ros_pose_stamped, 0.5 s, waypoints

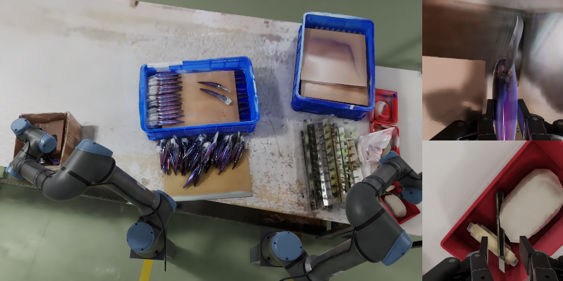R 293 -883 92, 0 1 -100, -95 31 0, 35. L 361 848 57, -19 -3 -98, -95 -24 19, 27. Camera -122 2 1629, 38 2 -93, 6 -100 0
right_pose: {position: {x: 0.2926, y: -0.8826, z: 0.0917}, orientation: {x: -0.586, y: 0.810, z: 0.002, w: 0.002}}
right_gripper: {position: 0.0354}
left_pose: {position: {x: 0.3606, y: 0.8481, z: 0.0567}, orientation: {x: 0.785, y: -0.613, z: -0.064, w: 0.070}}
left_gripper: {position: 0.0268}

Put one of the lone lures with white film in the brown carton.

right_pose: {position: {x: 0.2925, y: -0.8826, z: 0.0920}, orientation: {x: -0.586, y: 0.810, z: 0.002, w: 0.002}}
right_gripper: {position: 0.0351}
left_pose: {position: {x: 0.3611, y: 0.8491, z: 0.0680}, orientation: {x: 0.785, y: -0.613, z: -0.062, w: 0.069}}
left_gripper: {position: 0.0392}
